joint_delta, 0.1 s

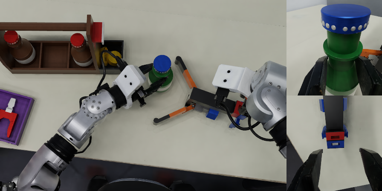R joints -94 -65 81 3 19 55 78, 304 -196 137, 0 2 -100, 96 -29 0, 49. L joints -36 29 -32 8 -32 9 -18, 366 -4 82, 64 -74 -21, -76 -65 1, 33. Camera 80 3 967, 25 3 -97, 11 -99 0

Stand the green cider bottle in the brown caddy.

R498502508503492491509501 L499498501500500496500467
